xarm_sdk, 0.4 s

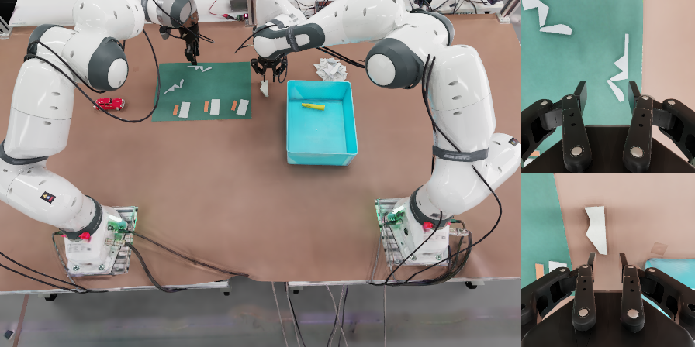R 559 -65 85, -4 0 -100, -4 -100 0, 31. L 688 232 80, 0 2 -100, 99 -13 -1, 49. Camera -305 -22 1028, 43 0 -90, -3 -100 -2
right.set_servo_cartesian([559.3, -64.8, 84.8, 180.0, 2.3, -2.3])
right.set_gripper_position(300)
left.set_servo_cartesian([687.6, 231.9, 80.0, -179.7, -1.1, 82.8])
left.set_gripper_position(471)

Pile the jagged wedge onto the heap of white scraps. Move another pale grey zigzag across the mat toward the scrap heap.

right.set_servo_cartesian([575.6, -61.0, 67.0, 179.9, 0.3, -0.6])
right.set_gripper_position(301)
left.set_servo_cartesian([686.1, 226.3, 80.3, -180.1, -0.1, 83.2])
left.set_gripper_position(466)
